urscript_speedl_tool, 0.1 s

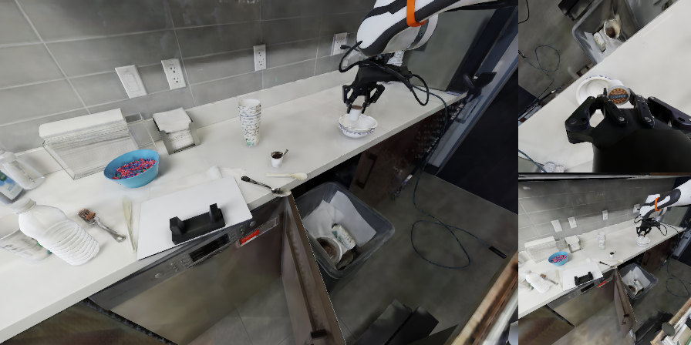R 358 315 717, 0 99 11, -100 0 8, 50. Camera 451, -3 65 76, 100 5 0

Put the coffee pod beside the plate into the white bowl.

speedl(in_tool([-0.104, -0.118, 0.099, -0.02, -0.01, -0.17]), a=5)
rq_move(184)
